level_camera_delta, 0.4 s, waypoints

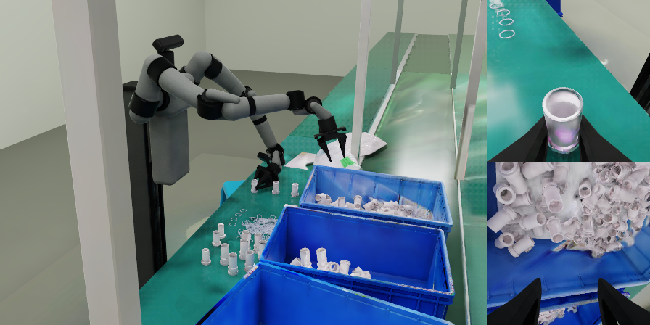R 312 577 1639, 29 92 -26, 96 -28 7, 43. L 48 824 1971, -65 36 -67, -72 2 70, 23. Camera 848, 0 34 94, 100 0 0

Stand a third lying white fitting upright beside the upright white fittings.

R500500500500500500501 L506498500500499500489
